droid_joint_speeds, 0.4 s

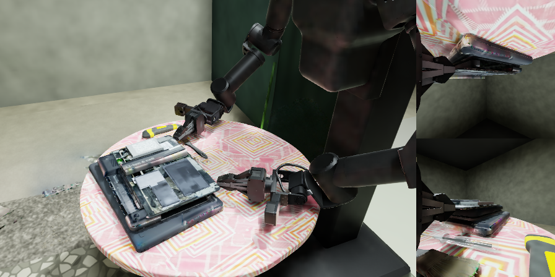R joints 8 -30 20 -76 -104 20 32, 397 -193 66, 81 58 -9, -7 -5 -100, 0. L joints -2 41 -64 -90 123 -20 -33, 344 87 65, 82 -56 -10, 8 -5 100, 0. Camera 618 703 636, -29 -79 -54, -94 35 0

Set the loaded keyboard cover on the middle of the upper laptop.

[-0.13, 0.04, 0.03, 0.11, 0.00, 0.03, -0.02, 1.00, -0.08, -0.03, 0.02, 0.08, 0.04, 0.08, 0.01, 1.00]
